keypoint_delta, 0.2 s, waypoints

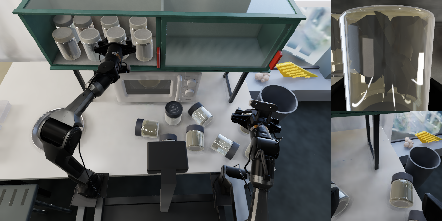R 343 621 385, 26 52 81, 95 1 -31, 98. L -191 542 694, -3 15 99, -100 1 -3, 79. Camera 918, 2 84 54, 100 -2 0

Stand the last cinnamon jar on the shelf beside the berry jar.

R500499501496502500504503497 L498508504501504498492507501
